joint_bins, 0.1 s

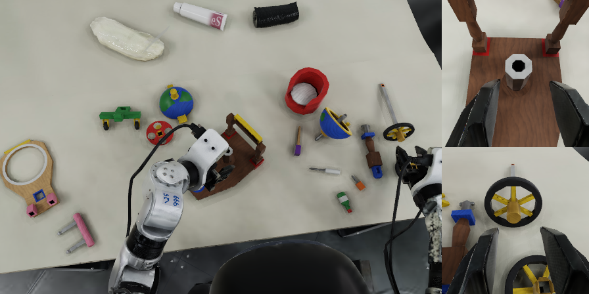R joints 2 -40 -24 6 36 20 19, 291 -381 44, 92 -13 -37, -14 -99 -1, 35. L joints -44 23 -15 -20 4 74 -49, 312 14 69, 41 -65 -64, -83 -56 3, 42. Camera 94 49 686, 37 -5 -93, -13 -99 0

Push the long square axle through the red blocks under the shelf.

128 128 128 128 128 128 128 107 128 127 128 129 128 127 128 137
